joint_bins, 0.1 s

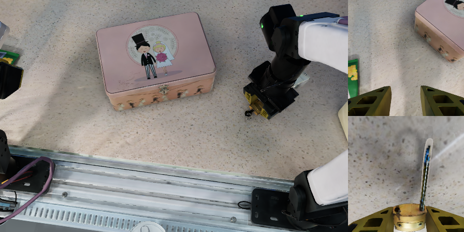R joints 18 90 48 -49 -7 63, 219 -211 34, -7 11 -99, -70 -71 -4, 28. L joints 2 23 42 -67 16 16, 149 266 194, 65 -24 -72, -34 -94 0, 28. Camera -135 -67 712, 41 5 -91, 13 -99 0

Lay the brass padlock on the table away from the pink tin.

128 128 128 128 128 128 27 128 128 128 128 128 128 78
